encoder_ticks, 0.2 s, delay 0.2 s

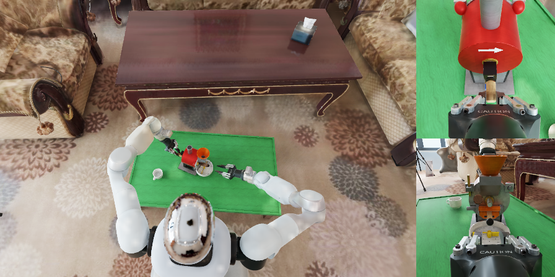R joints 3 37 -80 80 64 27 -27, 490 -79 309, 31 89 -35, 94 -33 0, 35. L joints -19 -61 78 -40 -37 -19 72, 576 177 289, -17 -47 -87, -94 34 0, 19. Camera -85 -34 1651, 51 2 -86, 8 -100 2
2084,2473,1142,2956,2771,2354,1739,35,1830,1350,2938,1592,1628,1835,2873,19

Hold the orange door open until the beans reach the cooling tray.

2081,2473,1148,2956,2769,2353,1739,34,1835,1307,2928,1669,1615,1816,2900,17
